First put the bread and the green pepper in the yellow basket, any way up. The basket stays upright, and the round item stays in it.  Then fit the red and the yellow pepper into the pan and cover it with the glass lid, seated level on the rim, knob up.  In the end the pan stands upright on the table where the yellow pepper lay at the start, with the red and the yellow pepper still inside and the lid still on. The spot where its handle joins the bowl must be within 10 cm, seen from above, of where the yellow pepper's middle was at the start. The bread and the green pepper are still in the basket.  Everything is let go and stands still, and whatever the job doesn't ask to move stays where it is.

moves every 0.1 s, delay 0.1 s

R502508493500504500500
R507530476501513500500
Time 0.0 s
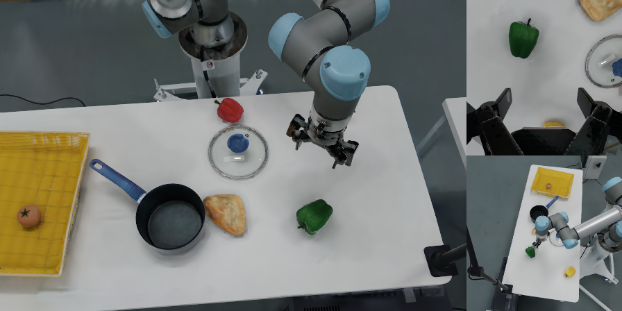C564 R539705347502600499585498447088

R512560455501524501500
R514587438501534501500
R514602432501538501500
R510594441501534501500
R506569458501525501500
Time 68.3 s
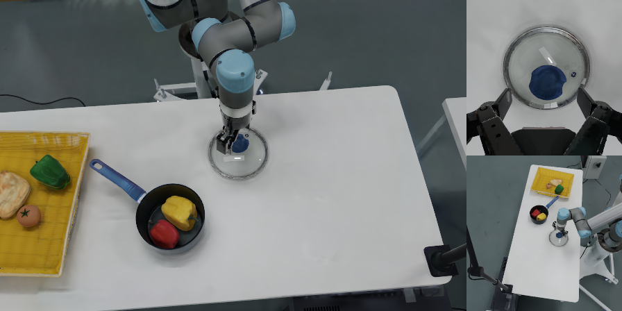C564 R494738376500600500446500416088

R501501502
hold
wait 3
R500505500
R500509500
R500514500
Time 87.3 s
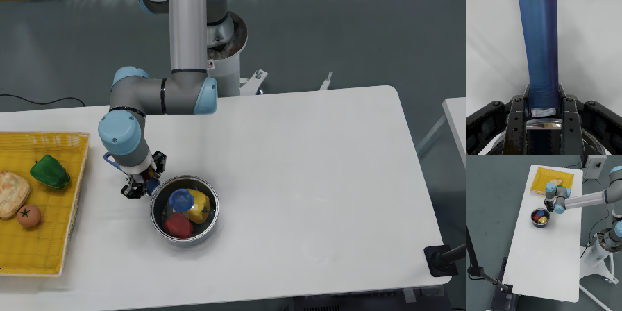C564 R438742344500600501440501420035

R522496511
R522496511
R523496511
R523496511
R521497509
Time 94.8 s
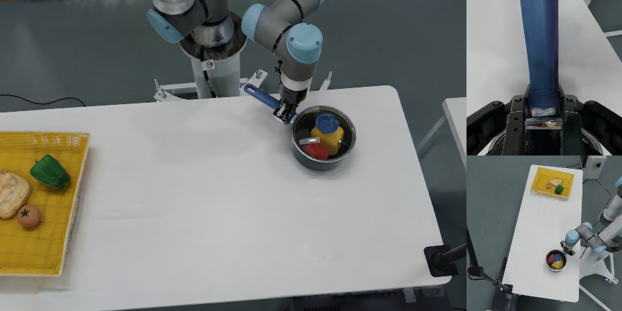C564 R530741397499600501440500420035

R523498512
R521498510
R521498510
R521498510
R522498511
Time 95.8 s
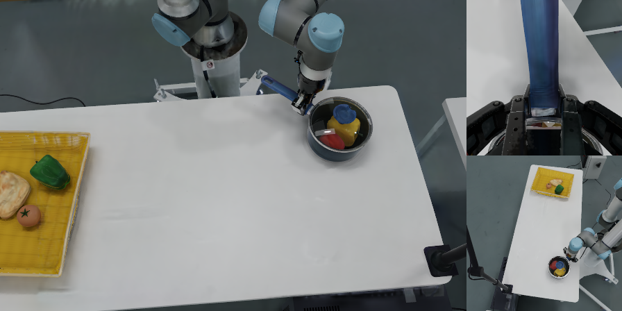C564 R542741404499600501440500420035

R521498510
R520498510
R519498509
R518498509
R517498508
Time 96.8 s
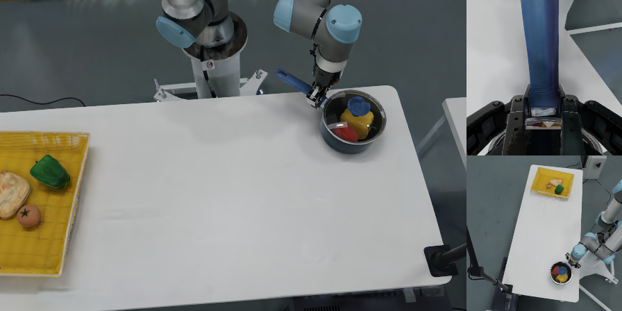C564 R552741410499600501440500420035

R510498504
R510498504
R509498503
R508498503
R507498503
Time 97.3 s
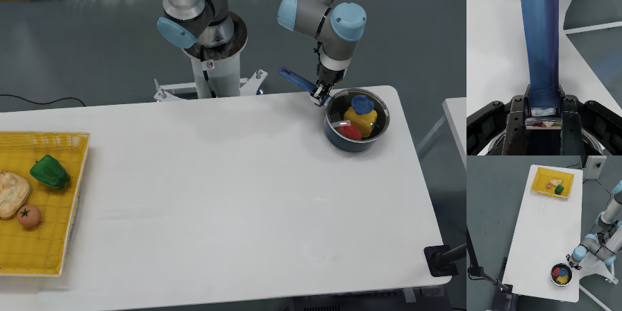C564 R555741411499600500440500420035

R507498503
R506498502
R505498502
R505499502
R505499502
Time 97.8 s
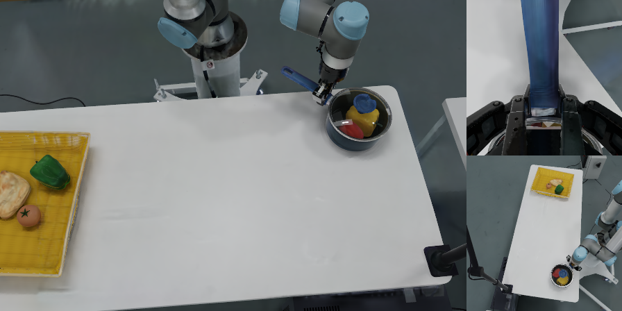C564 R556741412499600500440500420035

R505499502
R505499501
R505499501
R505499501
R505500502
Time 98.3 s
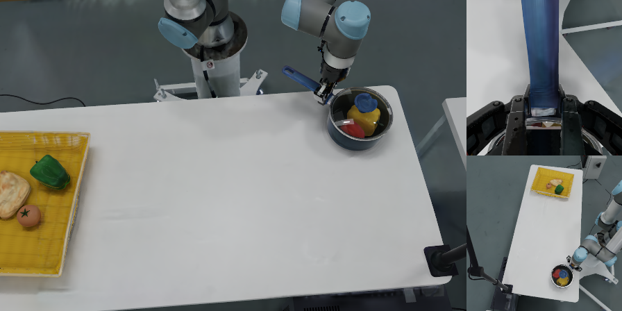C564 R557742412499600500440500420035

R505500502
R505500502
R504500501
R503499501
R503499501
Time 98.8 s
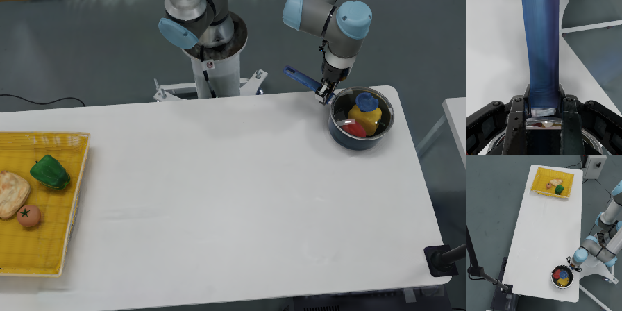C564 R558742413499600500440500420035

R502499500
R502499500
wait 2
R501499500500500500528
R501499500500500500528
R501499500500500500528
R501499500500500500528
R500499500500500500526
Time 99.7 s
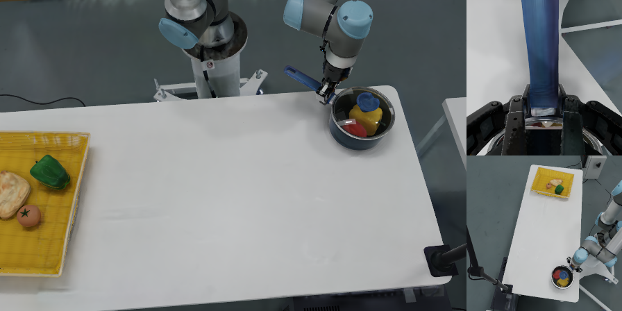C564 R559742413500600500440500420055

R500499500500500500509
R499493500
R499487500
R500485500
R500481500
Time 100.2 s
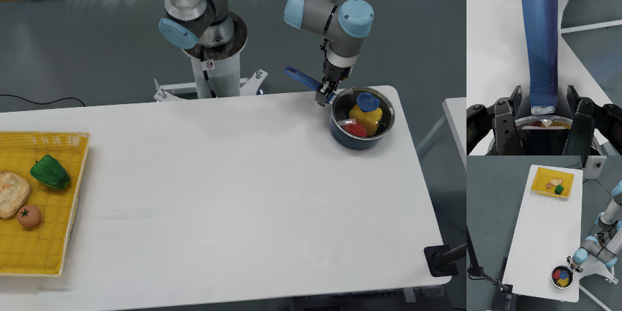C564 R559741413499600501440500420064

R500479500
R500480500
R500479500499500500524
R500478500499500500524
R500480500499500500524
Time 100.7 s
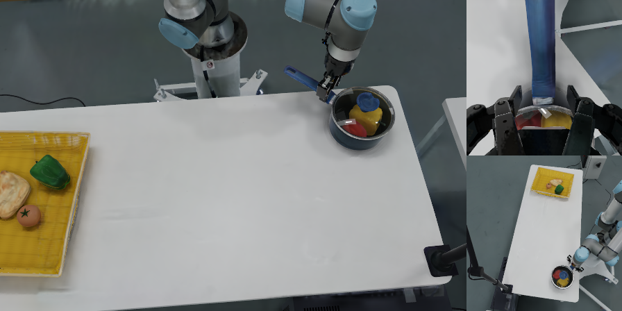C564 R559734413499600500440500420064

R500478500500500499524
R500478500500500499512
R500479500
R499478499
R499478499
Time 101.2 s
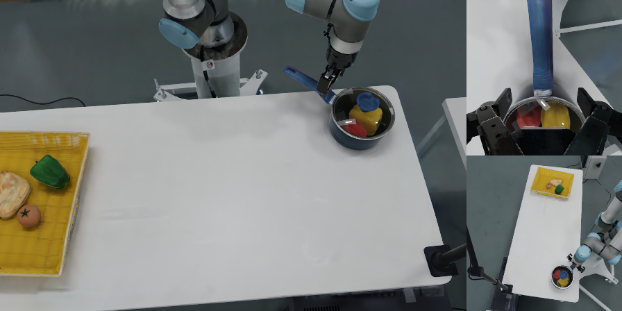C564 R559728413500600500440500420088

R499480499
R499485499
R500490500
R500494500
R500497500
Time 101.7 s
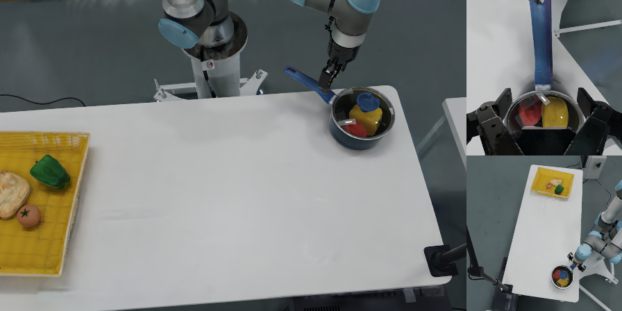C564 R559724413500600500440500420088

R500498500
hold
hold
hold
hold
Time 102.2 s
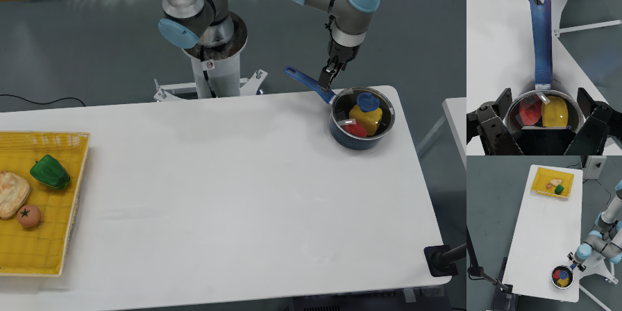C564 R559723413500600500440500420088

hold
hold
hold
hold
hold
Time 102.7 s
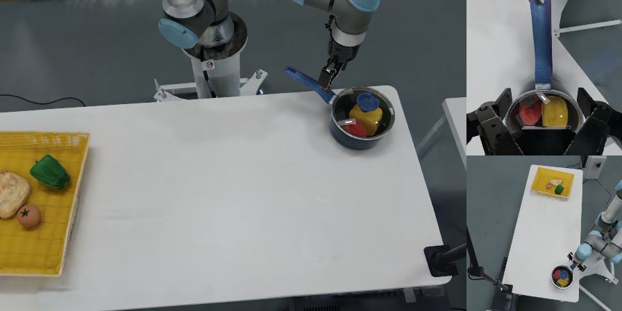C564 R559723413500600500440500420088

hold
hold
hold
hold
hold
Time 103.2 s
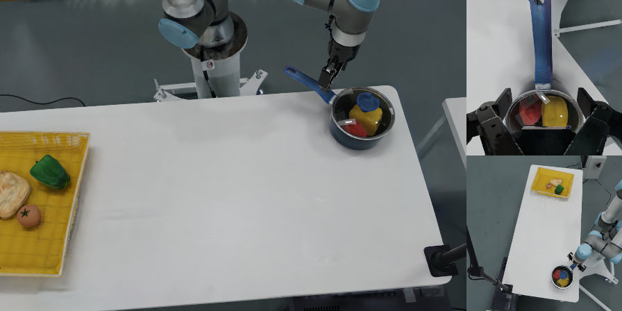C564 R559723413500600500440500420088

done
